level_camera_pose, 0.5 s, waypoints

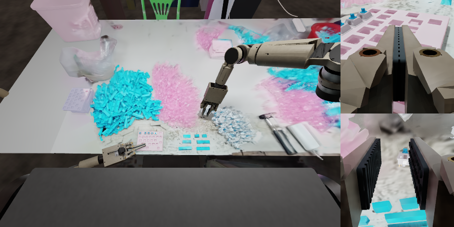R 193 590 268, -9 95 -29, 97 3 -22, 20. L -146 616 97, 91 20 36, 37 0 -93, 0. Base. Head 0 66. Camera 640, -1 91 41, 100 1 0
R548647317491595471597503478020 L463654274591520536537500407000 B500500500 E500500

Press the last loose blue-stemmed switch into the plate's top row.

R550648314488591461596500471021
